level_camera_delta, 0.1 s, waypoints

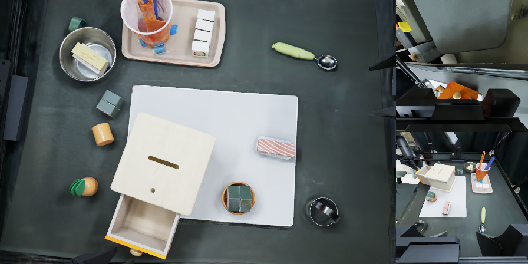R 288 527 137, -76 65 5, 6 0 100, 74. L -147 629 -150, 50 85 15, -84 44 33, 42. Camera 705, -1 99 13, 100 1 0

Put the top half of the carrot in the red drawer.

R500500499501500500500 L443451518507496514501
